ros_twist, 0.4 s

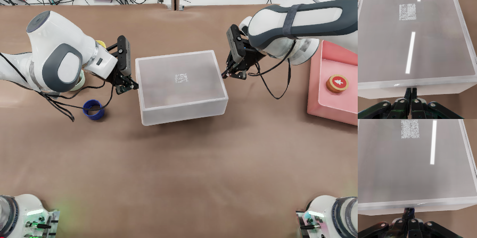R 483 -180 153, -7 47 -88, 99 16 0, 0. L 423 148 171, 6 -46 -89, -99 -12 0, 0. Camera 19 -15 867, 37 1 -93, 0 -100 0

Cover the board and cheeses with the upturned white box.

right_twist: {linear: {x: 0.008, y: -0.005, z: -0.078}, angular: {x: -0.01, y: -0.01, z: 0.00}}
right_gripper: {position: 0.000}
left_twist: {linear: {x: 0.005, y: 0.006, z: -0.091}, angular: {x: 0.00, y: 0.01, z: 0.01}}
left_gripper: {position: 0.000}
